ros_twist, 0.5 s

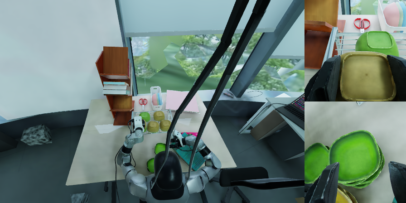R 271 -67 130, 17 83 -53, 85 -39 -35, 51. L 411 140 244, 93 3 -36, 3 -100 0, 48. Camera -115 66 1021, 67 -3 -74, -6 -100 -1

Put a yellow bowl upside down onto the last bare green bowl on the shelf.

right_twist: {linear: {x: 0.030, y: 0.036, z: -0.051}, angular: {x: 0.01, y: 0.00, z: -0.03}}
right_gripper: {position: 0.029}
left_twist: {linear: {x: 0.000, y: 0.000, z: 0.000}, angular: {x: 0.00, y: 0.00, z: 0.00}}
left_gripper: {position: 0.005}
